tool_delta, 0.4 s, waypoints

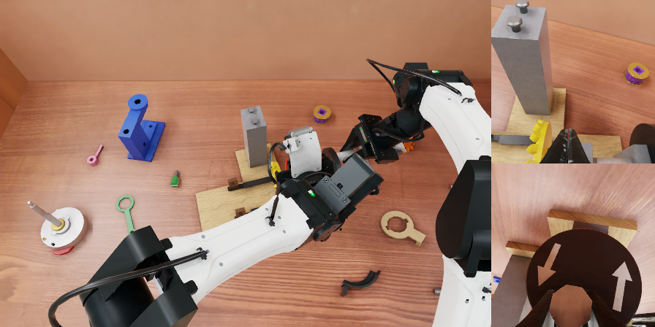R 186 639 375, -58 81 2, 23 18 -96, 21. L 60 576 333, -18 49 85, 97 -5 24, 0. Camera 754, -5 87 49, 100 6 0

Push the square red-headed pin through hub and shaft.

R502499499500500501479 L493496516502499505500
